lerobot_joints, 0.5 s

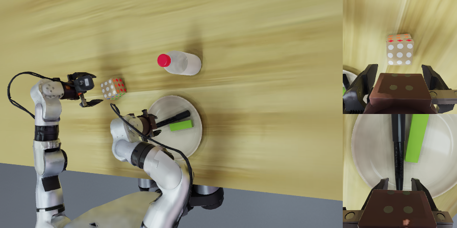R joints -69 -35 73 -6 3 55 75, 270 -45 55, -4 9 -100, -95 -30 1, 34. L joints -81 23 -61 74 6 23 -83, 386 136 105, 3 -13 -99, 95 31 -1, 74. Camera 345 -513 785, -5 50 -87, -6 -87 -49
{"right_j1.pos": -68.5, "right_j2.pos": -35.2, "right_j3.pos": 73.4, "right_j4.pos": -6.3, "right_j5.pos": 2.7, "right_j6.pos": 55.5, "right_j7.pos": 75.0, "right_grip.pos": 41, "left_j1.pos": -80.8, "left_j2.pos": 22.6, "left_j3.pos": -61.1, "left_j4.pos": 74.0, "left_j5.pos": 5.9, "left_j6.pos": 23.5, "left_j7.pos": -83.4, "left_grip.pos": 89}

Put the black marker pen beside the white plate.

{"right_j1.pos": -63.1, "right_j2.pos": -32.0, "right_j3.pos": 75.6, "right_j4.pos": -0.3, "right_j5.pos": 0.7, "right_j6.pos": 51.1, "right_j7.pos": 69.9, "right_grip.pos": 5, "left_j1.pos": -80.8, "left_j2.pos": 22.6, "left_j3.pos": -61.1, "left_j4.pos": 74.0, "left_j5.pos": 5.9, "left_j6.pos": 23.5, "left_j7.pos": -83.4, "left_grip.pos": 88}
